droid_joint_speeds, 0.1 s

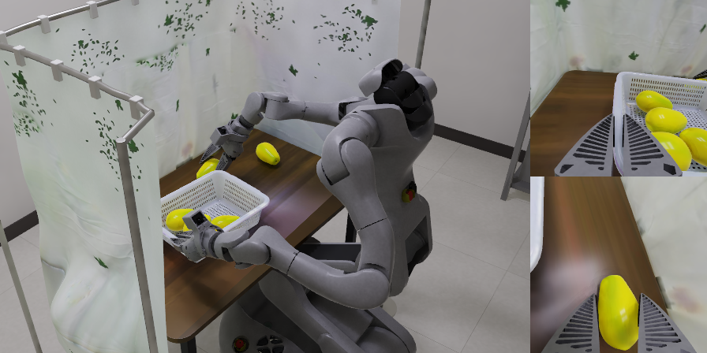R joints -33 -28 -47 -100 -25 -57 56, 648 -57 43, 49 27 -83, 86 -31 41, 69. L joints 117 17 -37 -142 -37 43 -18, 430 344 103, 86 -20 -48, -16 -98 13, 14. Camera -551 1284 1235, 48 -67 -56, -81 -58 0

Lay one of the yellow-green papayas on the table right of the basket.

[0.02, -0.15, 0.05, -0.38, 0.00, -0.21, 0.23, 0.34, 0.00, 0.00, 0.00, 0.00, 0.00, 0.00, 0.00, 0.94]
